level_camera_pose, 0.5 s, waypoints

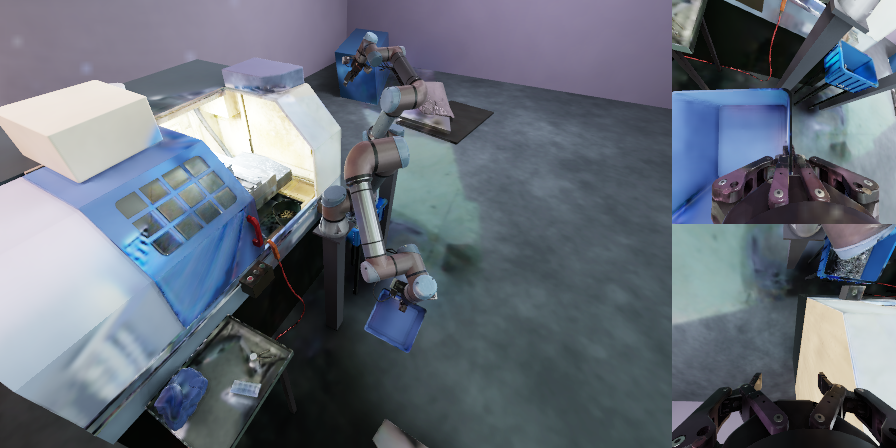R 74 699 2068, -42 88 22, -47 0 -88, 88. L 285 1134 749, -4 90 43, 47 -36 81, 4. Camera 1117, 0 68 73, 100 0 0
R518675767458588522453500412088 L571784437496590543547464581004

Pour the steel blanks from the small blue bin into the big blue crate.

L526801400503596528582482554000
